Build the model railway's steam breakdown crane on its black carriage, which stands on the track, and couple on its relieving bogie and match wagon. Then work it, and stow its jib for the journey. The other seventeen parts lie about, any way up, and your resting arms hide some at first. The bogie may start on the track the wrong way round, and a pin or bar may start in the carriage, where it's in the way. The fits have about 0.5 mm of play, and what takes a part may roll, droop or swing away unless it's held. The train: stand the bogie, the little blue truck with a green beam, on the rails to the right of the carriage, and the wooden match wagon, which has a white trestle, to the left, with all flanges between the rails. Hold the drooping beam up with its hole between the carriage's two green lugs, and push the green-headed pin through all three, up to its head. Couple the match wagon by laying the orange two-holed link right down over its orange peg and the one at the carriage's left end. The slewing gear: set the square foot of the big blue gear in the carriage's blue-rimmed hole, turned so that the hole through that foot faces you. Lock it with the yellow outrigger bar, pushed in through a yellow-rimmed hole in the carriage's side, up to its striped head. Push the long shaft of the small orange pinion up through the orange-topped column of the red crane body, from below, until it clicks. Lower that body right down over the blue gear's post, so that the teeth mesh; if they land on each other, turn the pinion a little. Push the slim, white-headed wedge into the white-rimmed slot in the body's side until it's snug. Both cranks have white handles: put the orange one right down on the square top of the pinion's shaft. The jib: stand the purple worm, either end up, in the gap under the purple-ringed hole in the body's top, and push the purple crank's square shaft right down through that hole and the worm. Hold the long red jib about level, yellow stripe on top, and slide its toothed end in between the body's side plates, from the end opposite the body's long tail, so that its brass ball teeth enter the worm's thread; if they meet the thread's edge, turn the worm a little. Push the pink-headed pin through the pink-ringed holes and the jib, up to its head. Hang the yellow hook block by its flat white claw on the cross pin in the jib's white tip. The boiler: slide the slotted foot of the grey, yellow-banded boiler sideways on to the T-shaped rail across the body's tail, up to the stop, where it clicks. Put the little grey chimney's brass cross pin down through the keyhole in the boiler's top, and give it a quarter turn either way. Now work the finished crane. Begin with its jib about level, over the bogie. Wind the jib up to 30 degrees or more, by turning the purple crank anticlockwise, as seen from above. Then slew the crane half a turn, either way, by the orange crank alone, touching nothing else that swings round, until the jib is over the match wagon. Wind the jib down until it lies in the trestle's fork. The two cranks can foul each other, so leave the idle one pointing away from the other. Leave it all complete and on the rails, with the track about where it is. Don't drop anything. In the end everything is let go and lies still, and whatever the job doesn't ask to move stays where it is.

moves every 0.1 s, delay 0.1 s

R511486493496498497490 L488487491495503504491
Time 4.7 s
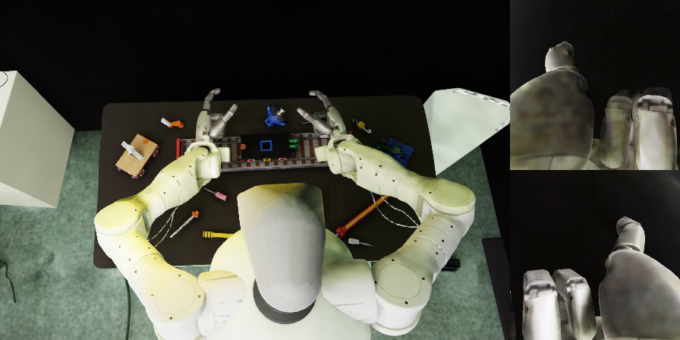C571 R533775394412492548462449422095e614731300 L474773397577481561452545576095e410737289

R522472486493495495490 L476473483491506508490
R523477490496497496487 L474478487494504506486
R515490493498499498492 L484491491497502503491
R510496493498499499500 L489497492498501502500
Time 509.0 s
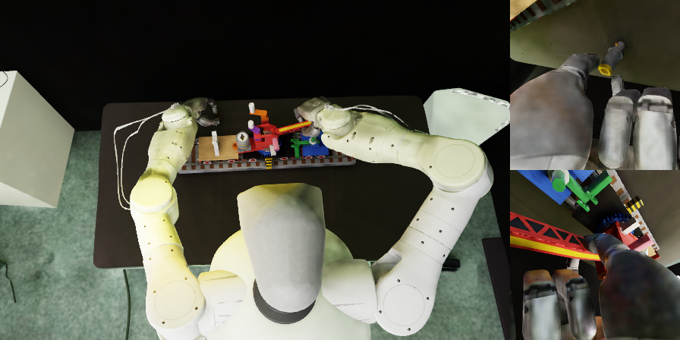C571 R532779379483598501514504401013e601690312 L459813405550587502472514595030e433737305

L502504500
L502504500
L501502500
L501502500
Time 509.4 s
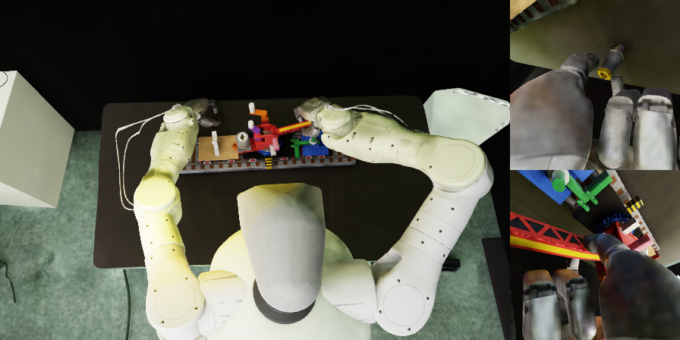C571 R532779379483598501514504401013e601690312 L459814405550587502472514595030e435737305

L501503500
L502503500
L502503500
L501502500
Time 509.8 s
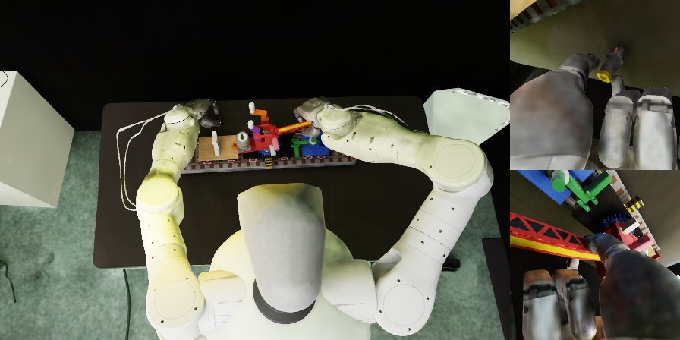C571 R532779379483598501514504401013e601690312 L460815405550587502472514595030e436738305

hold
hold
hold
L500500500500501500475
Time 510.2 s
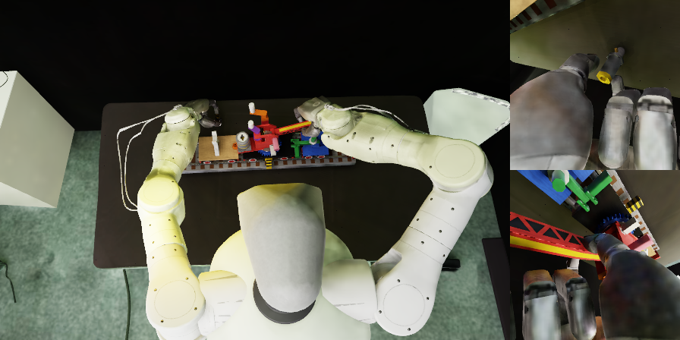C571 R532779379483598501514504401013e601690312 L460815405550587502472514595030e436738305

L500500500500501500475
L501500500500500500493
L500500500500500500494
L499500500500500500494
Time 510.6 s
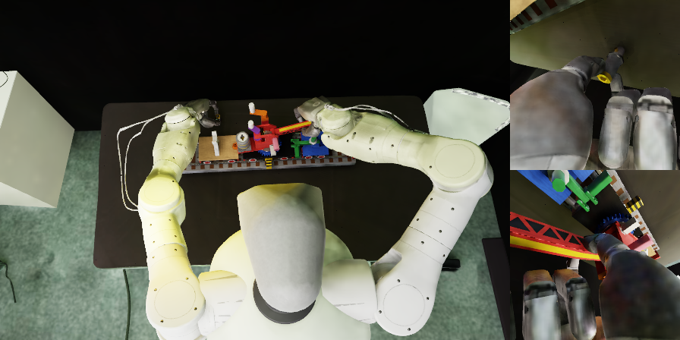C571 R532779379483598501514504401013e601690312 L460815405550587502472514595015e436738305

hold
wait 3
L500488500
L501475500
L501460497
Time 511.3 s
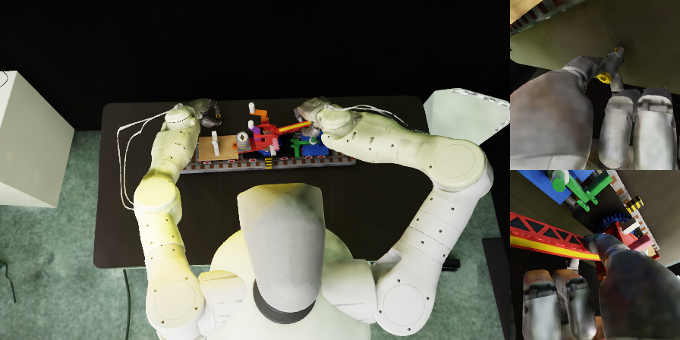C571 R532779379483598501514504401013e601690312 L461810405550587501473514595015e430735304

L504452491501498499490
L506450485
L510453480
L514456476501498499490
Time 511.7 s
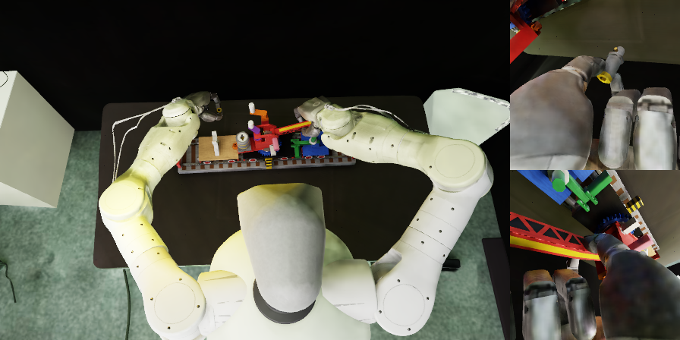C571 R532779379483598501514504401013e601690312 L466790398551586502472514595015e416726298

L515458474
L516461472501498499490
L518463470
L520467467501498499490e485480489
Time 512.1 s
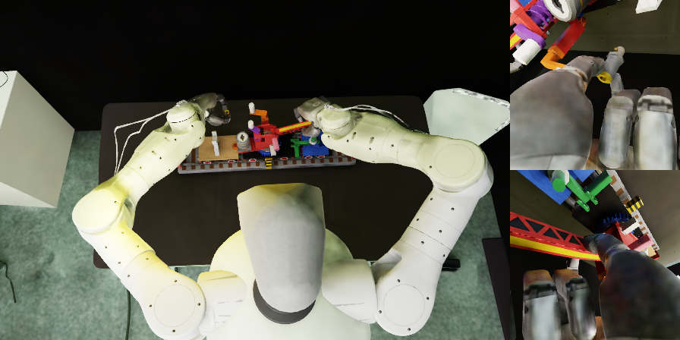C571 R532779379483598501514504401013e601690312 L474774386552585504470513594015e406720292

L522470465502497499490e488474491
L513486478
L505499491
L502504495
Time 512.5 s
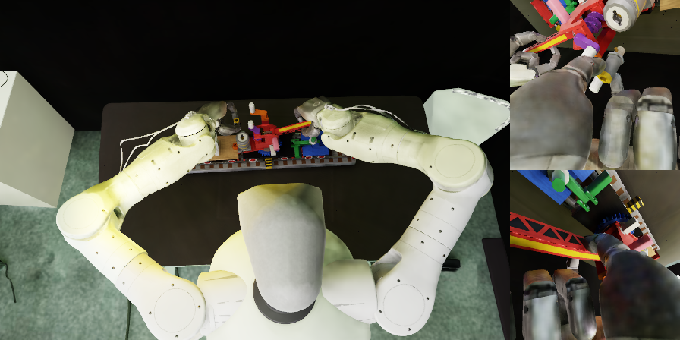C571 R532779379483598501514504401013e601690312 L481767377552585507468512594015e403713290

L502503496
L503503496
L503503497500499499490
L502502497
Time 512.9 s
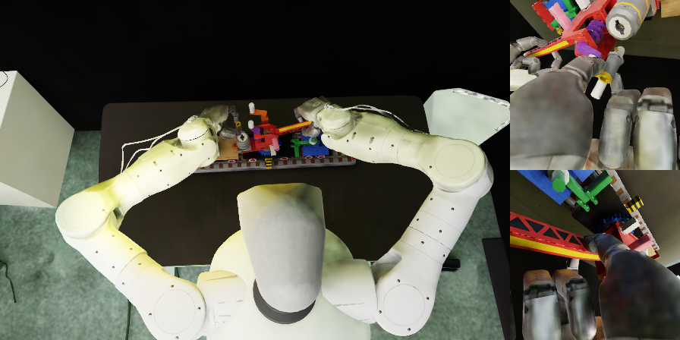C571 R532779379483598501514504401013e601690312 L482768375553585507468512594015e403711290

L501502497
L501502498e502489502
L502502498e502488503
L502500498
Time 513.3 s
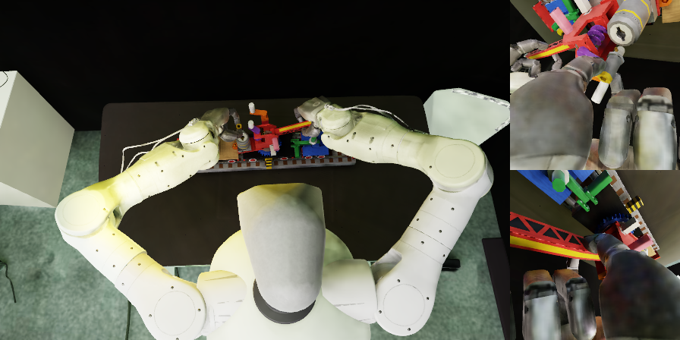C571 R532779379483598501514504401013e601690312 L483770374553585507467512594015e403709290

L502501498
L502502498501499499490
L502502498e503488503
L501502498e504484503
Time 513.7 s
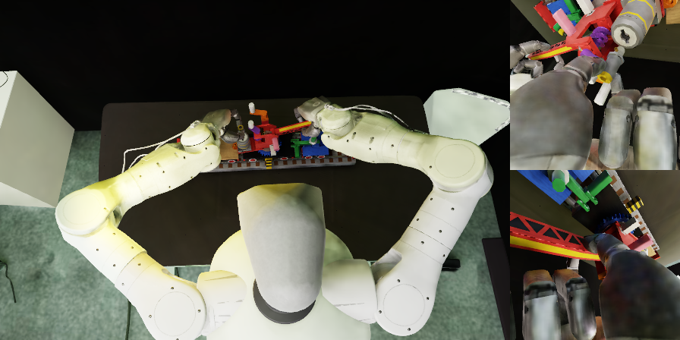C571 R532779379483598501514504401013e601690312 L483771373553584508466512593015e404708291

L502500499
L502502498
L502501497
L501501498e504487503
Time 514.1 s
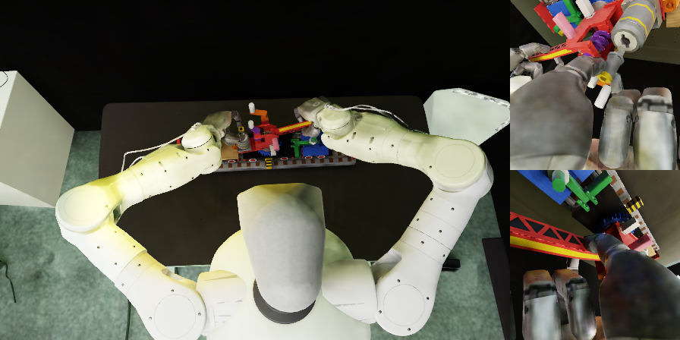C571 R532779379483598501514504401013e601690312 L484771372554584508467512594015e405704292

Le504487503
L500498501
hold
hold
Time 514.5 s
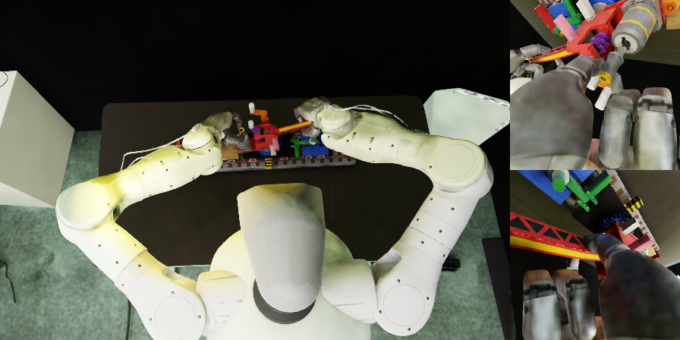C571 R532779379483598501514504401013e601690312 L484771372554584508467512594015e406702292

hold
hold
hold
hold
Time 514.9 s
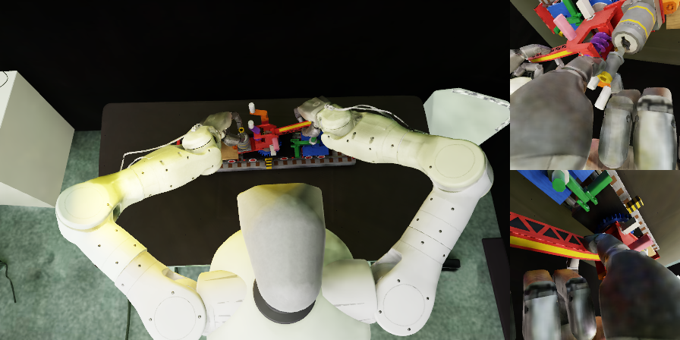C571 R532779379483598501514504401013e601690312 L484771372553584509467512594015e406702292

L500501500500500501490
L500503500499500502490
L500504501499499503490
L500503500e510484506
L500502500e510481505
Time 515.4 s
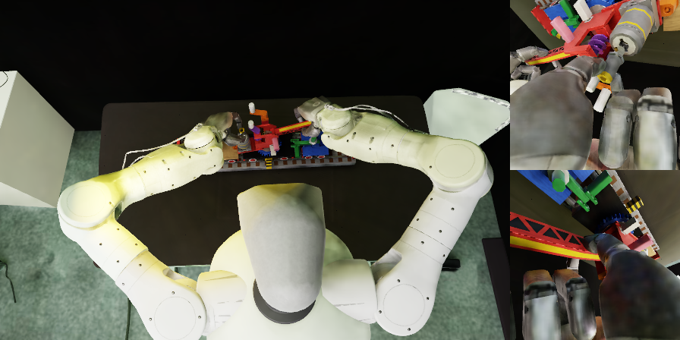C571 R532779379483598501514504401013e601690312 L484773372551586508465512593015e407700293

L500501501
L500503500
L500503500
L500504500e509488504
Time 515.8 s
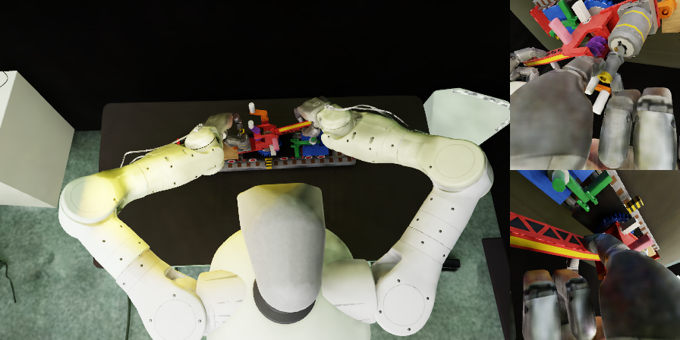C571 R532779379483598501514504401013e601690312 L484774372551586508465512593015e410696295

L500504500e511484505
L501502501
L500503501
L500504500
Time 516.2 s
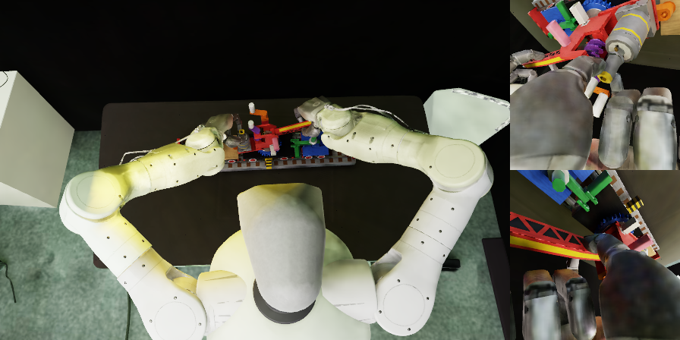C571 R532779379483598501514504401013e601690312 L484775372551586508465512593015e412692296

L500504500e510489504
L500503500e512486505
L500500500
L500500500
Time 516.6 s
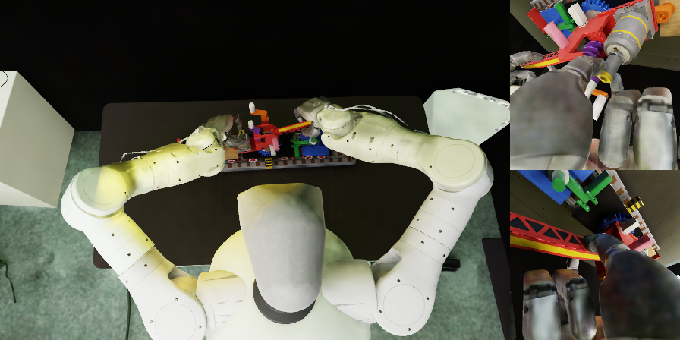C571 R532779379483598501514504401013e601690312 L484776372551586508465512593015e415690297

hold
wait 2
L500502500
L500503500
L500503500
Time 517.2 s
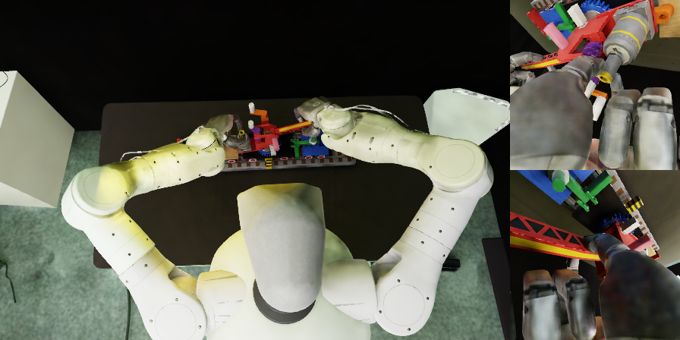C571 R532779379483598501514504401013e601690312 L484777372551586508465512593015e415689298

L500503500e509491503
L500502500e509491503
hold
hold
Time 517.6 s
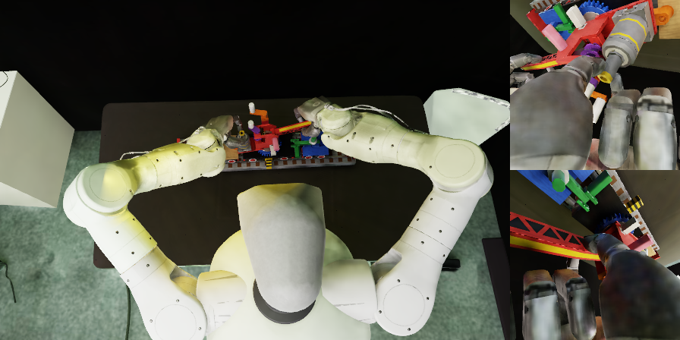C571 R532779379483598501514504401013e601690312 L484777372551586508466512593015e417688298

hold
hold
hold
L500500500499497500490
L500500500499494500490
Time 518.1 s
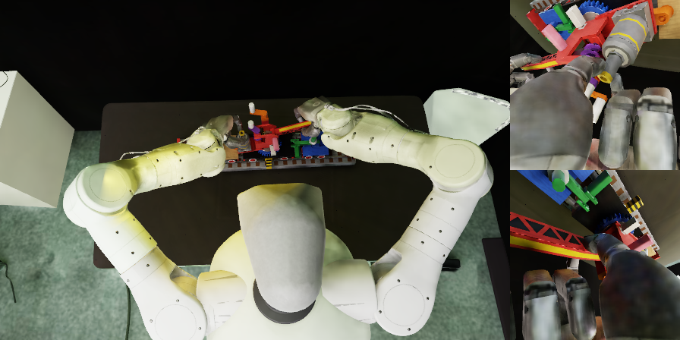C571 R532779379483598501514504401013e601690312 L484777372551586509464512592015e418687299

L500500499500492500490
L500500499500491500490e516487504
L500500500500491500490e520483505
L501500500500492501490
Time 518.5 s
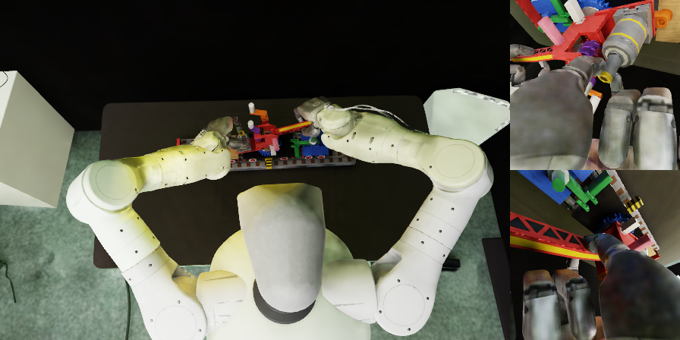C571 R532779379483598501514504401013e601690312 L484777372550586515453512587015e421685300

L501500500500491501490
L500500500500491500490
L500500500500491500490e519488504
L500500500500491500490e524485504
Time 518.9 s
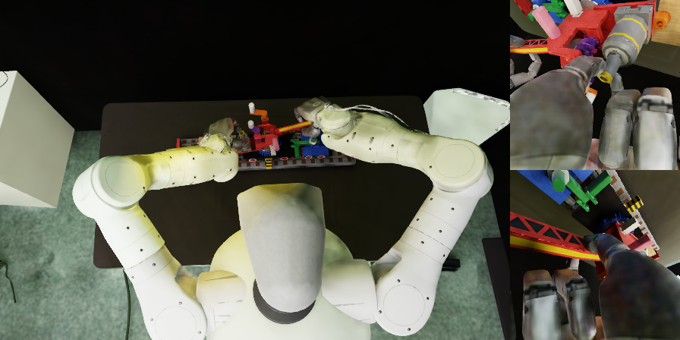C571 R532779379483598501514504401013e601690312 L484777372547586521441513580015e426683302

L501500499501492501490
L501500499500492500490
L500500500500491500490
L500500500500491500490e522490503
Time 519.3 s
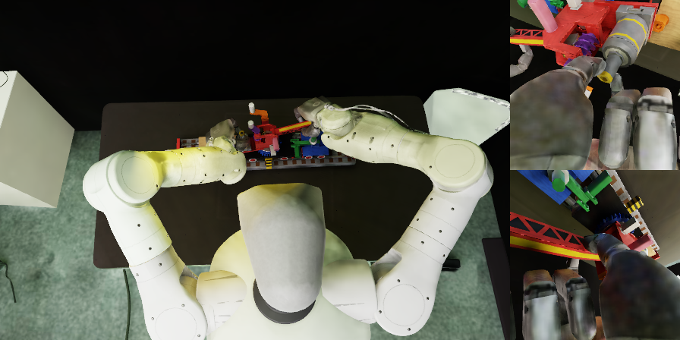C571 R532779379483598501514504401013e601690312 L484777372543586527431512572015e433679303

L500500500500491500490e525488502
L501500500500492501490
L500500500500495501490
hold
